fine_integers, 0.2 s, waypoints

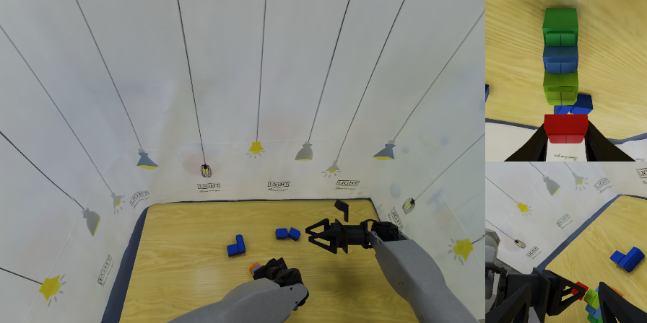R 449 -149 243, 4 100 -9, 70 -9 -71, 58. L 376 -10 119, 39 25 -89, -51 86 1, 31. Base. Camera 157 60 931, 64 -1 -77, 0 -100 1
44868,-14893,24270,-15835,-6059,-6170,5766,37602,-1010,11905,-7096,25773,1888,3058,0,0,0

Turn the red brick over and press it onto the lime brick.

44876,-14906,24306,-15833,-6060,-6157,5836,37743,-926,11413,-7096,25773,1888,0,-1,-1,0
